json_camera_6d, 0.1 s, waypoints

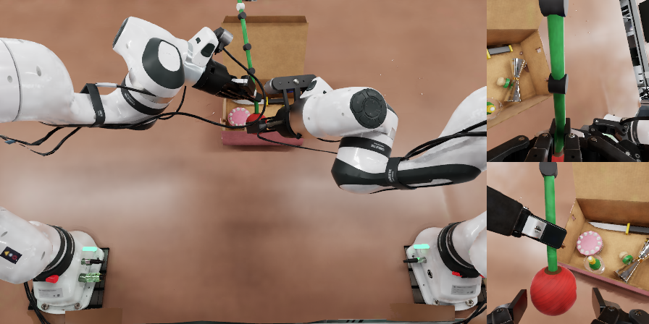R 47 -95 884, -47 -3 88, 87 -20 46, 78. L 31 -164 872, 77 24 59, 61 -1 -80, 12. Camera 1020, -1 -37 -93
{"right": {"position": [0.047, -0.095, 0.884], "rotation": [-0.157, -0.980, -0.121, 0.866, -0.196, 0.460], "gripper": 0.078}, "left": {"position": [0.031, -0.164, 0.872], "rotation": [0.186, -0.970, 0.156, 0.606, -0.011, -0.795], "gripper": 0.012}}

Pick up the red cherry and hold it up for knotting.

{"right": {"position": [0.035, -0.095, 0.891], "rotation": [-0.151, -0.983, -0.109, 0.861, -0.185, 0.473], "gripper": 0.077}, "left": {"position": [0.030, -0.163, 0.872], "rotation": [0.186, -0.971, 0.148, 0.602, -0.007, -0.799], "gripper": 0.000}}
